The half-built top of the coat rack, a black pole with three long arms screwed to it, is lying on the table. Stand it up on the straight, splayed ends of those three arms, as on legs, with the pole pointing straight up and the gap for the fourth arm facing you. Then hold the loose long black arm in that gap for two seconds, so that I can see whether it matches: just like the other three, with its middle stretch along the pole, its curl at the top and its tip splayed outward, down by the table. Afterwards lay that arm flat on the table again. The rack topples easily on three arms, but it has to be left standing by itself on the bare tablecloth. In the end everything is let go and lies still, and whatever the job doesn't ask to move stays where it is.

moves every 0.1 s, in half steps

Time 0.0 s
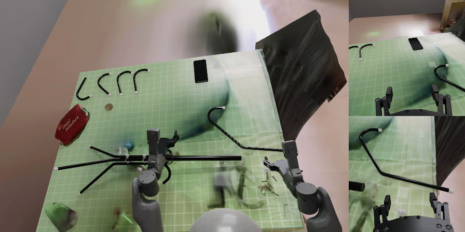C555 R552772367487556581599501515071e574767242 L445746393516528595599498483071e432770264

L498504504498506506500
L495508510495512512500
L489510515490518519500
L488512519486522523500
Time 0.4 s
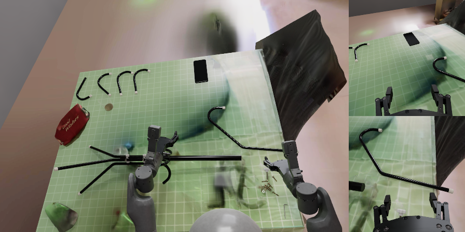C555 R552772367487556581599501515071e574767242 L444748394522533592597505475071e424767267

L482510521486524527500
L482510519486526529500
L479510514484526529500
L479508512484526529500
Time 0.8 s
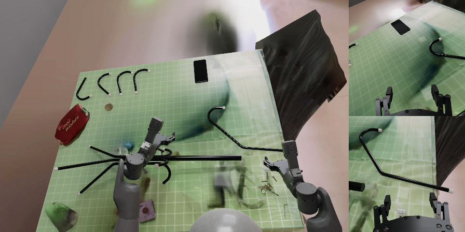C555 R552772367487556581599501515071e574767242 L442751397532551580586520453071e405754277

L477506508484524529500
L475504506484524531500
L476502502484524531500
L474502498484524529500
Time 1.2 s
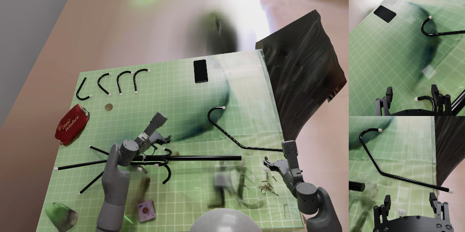C555 R552772367487556581599501515071e574767242 L439753398534565568572528437071e394740284

L472504494482524529500
L471502492482522529500
L471500490484522529500
L473502486484524529500
